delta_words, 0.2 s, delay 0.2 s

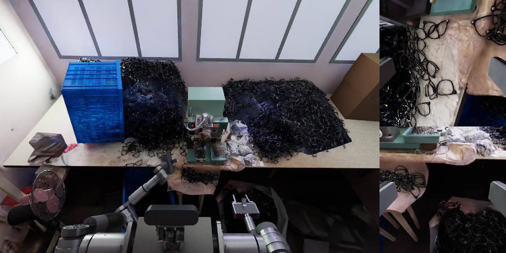R 375 1219 489, -1 40 92, 100 -1 2, 80. L -109 1178 758, 24 69 68, 24 63 -74, 80. Camera 1362, 1 72 69, 100 -2 0

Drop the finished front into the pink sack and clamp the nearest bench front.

R left 3 up 1 away 1 L right 136 up 47 near 22 tipaway 19 cw 22 tipleft 6
